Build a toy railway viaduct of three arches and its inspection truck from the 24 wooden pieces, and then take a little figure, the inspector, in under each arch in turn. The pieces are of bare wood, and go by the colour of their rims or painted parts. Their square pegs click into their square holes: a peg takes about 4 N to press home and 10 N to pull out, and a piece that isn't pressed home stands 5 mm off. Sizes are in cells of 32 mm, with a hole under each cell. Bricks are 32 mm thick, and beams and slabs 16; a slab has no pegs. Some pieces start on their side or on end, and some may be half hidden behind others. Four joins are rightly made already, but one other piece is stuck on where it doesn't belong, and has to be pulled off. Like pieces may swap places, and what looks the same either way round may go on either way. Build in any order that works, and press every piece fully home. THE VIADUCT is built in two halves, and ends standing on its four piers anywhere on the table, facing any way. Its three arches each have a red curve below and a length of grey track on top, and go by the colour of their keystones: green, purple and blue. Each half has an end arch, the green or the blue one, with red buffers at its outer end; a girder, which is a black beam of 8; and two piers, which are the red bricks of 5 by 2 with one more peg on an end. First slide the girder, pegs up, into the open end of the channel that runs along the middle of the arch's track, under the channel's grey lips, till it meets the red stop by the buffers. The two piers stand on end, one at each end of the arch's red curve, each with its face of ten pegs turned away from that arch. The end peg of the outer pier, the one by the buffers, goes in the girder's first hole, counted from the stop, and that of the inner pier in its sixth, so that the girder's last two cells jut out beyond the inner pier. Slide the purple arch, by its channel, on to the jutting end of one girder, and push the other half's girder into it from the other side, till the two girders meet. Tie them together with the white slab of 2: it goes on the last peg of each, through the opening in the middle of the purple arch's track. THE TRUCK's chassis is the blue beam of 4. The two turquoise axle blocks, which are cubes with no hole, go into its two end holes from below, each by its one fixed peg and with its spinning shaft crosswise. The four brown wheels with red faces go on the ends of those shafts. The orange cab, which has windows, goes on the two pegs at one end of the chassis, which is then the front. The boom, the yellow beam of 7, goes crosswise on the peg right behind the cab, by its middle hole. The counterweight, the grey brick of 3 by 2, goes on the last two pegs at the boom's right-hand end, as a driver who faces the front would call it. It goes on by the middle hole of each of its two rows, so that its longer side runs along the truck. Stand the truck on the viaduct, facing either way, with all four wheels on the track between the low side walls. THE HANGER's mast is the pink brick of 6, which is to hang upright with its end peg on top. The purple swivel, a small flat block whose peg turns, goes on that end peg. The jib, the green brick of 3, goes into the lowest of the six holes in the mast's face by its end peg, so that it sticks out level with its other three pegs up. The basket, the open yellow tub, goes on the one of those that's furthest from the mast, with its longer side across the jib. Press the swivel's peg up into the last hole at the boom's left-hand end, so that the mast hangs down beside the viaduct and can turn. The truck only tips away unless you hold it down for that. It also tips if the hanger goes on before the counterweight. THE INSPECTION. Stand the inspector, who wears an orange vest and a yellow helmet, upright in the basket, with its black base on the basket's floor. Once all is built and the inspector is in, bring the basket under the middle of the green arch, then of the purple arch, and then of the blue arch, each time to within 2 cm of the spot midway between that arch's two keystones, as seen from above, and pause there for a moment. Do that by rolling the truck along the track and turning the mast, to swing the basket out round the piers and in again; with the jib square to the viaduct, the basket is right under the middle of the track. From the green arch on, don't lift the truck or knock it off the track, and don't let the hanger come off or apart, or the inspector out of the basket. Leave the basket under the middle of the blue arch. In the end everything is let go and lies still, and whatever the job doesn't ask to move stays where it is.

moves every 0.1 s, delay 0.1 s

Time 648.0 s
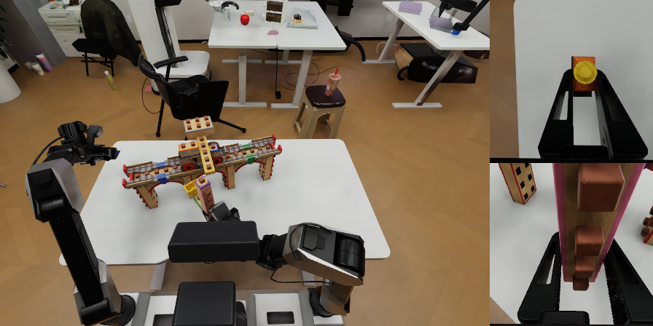C551 R473662333439525575577500563031 L366672403503567574600502494016

L516477489501504501490
L521471487502505501490
L515476491503503501490
L515478489502503500490
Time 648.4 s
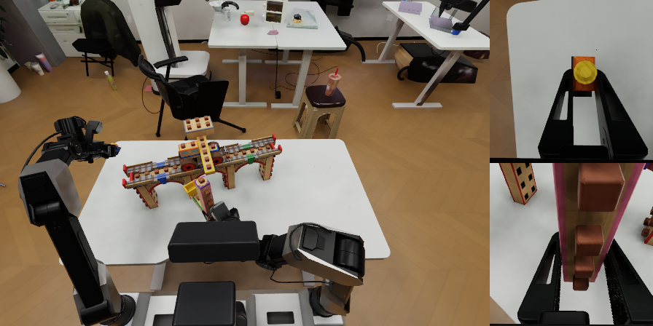C551 R473662333439525575577500563031 L373662399507565576599503489016

L518479485501505500490
L522475483501506501490
L515479489502503501490
L516481488502503500490
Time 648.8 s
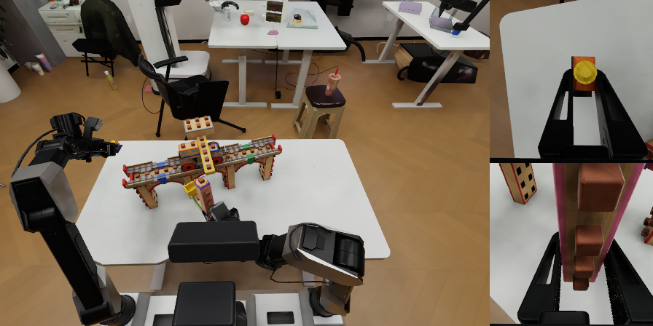C551 R473662333439525575577499563031 L379655395510564576599504484016

L520482483501505500490
L525480479500506500490
L517482485501504500490
L518485485501504499490
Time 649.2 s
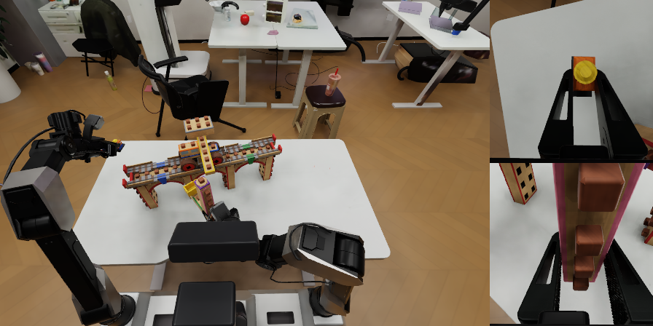C551 R473662333439525575577499563031 L386648390515562577597504478016

L522487481499505499490
L528486476498506499490
L519487484500504500490
L519488484500505500490
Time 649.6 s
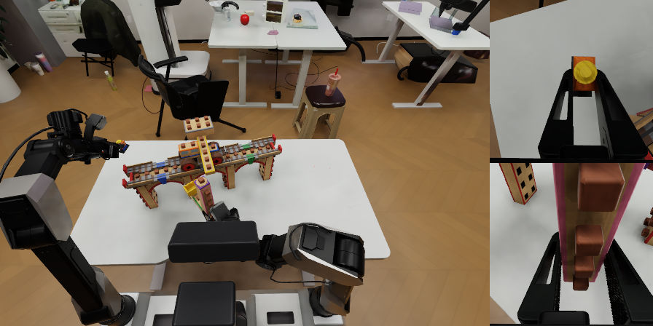C551 R473662333439525575577499563031 L394642383520562576596503472016

L523490480499506499490
L529488476499507499490
L519488483500504499490
L520490483499504499490
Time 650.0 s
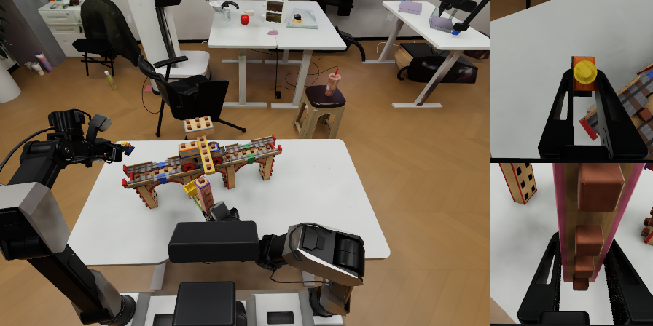C551 R473662333439525575577499563031 L403638377526562574594502465016

L524491480498506499490
L529488477499508499490
L519489483500505500490
L519489483500505500490
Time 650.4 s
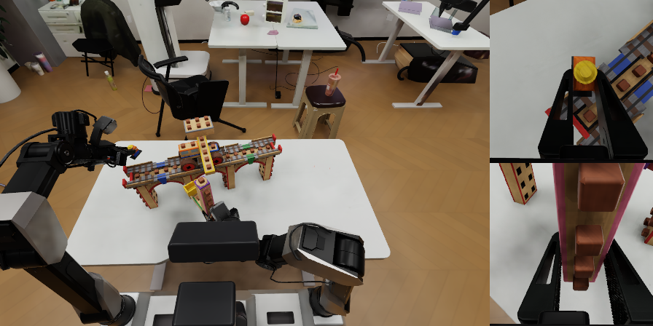C551 R473662333439525575577499563031 L412635370533563570591500458016

L524489480499507499490
L529489477499508499490
L520490484500505500490
L520491483500506500490
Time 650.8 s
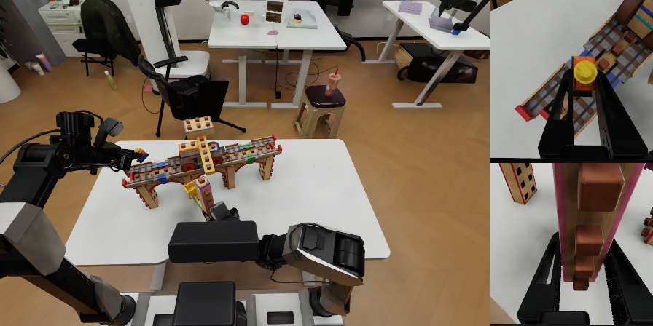C551 R473662333439525575577499563031 L421631363539564567587498450016

L524491480499507500490
L530491476499509500490
L520491483500506500490
L521497486499506500490
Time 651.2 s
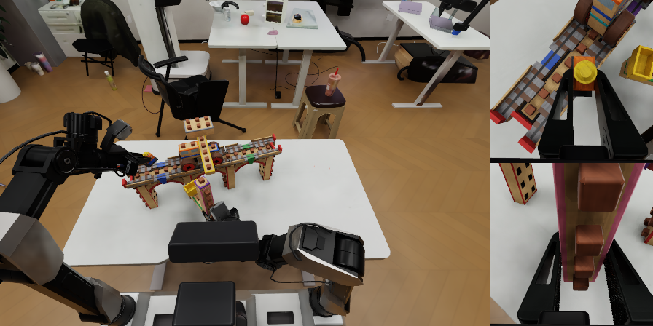C551 R473662333439525575577499563031 L431628356546564562582497442017

L528502485498508501490
L535505482498511502490
L522504488499507502490
L520510494498506503490
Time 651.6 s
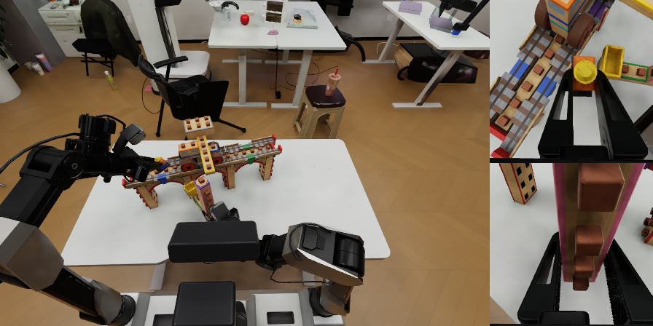C551 R473662333439525575577499563031 L442628351552565556575497434017

L525518496498507504490
L531523496497508504490
L521517497498506503490
L517515499499504502490
